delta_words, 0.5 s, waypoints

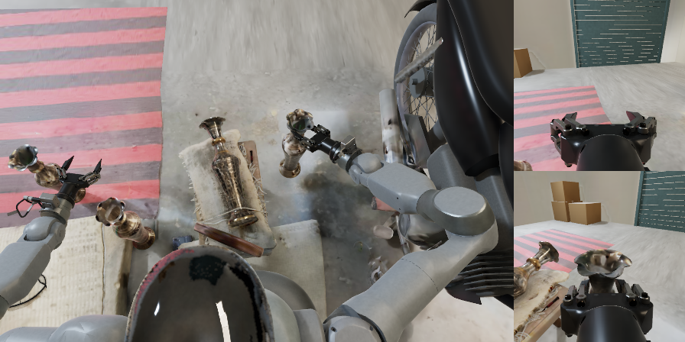R 158 1056 624, -62 37 69, 75 0 67, 48. L -568 1099 522, 11 28 95, 99 1 -12, 96. Camera 1472, 1 92 40, 100 -1 0

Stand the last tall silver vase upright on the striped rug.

R left 70 up 183 away 35 tipaway 1 ccw 3 tipleft 1 close 43 L right 156 up 113 away 41 tipnear 1 cw 21 tipright 1 open 1
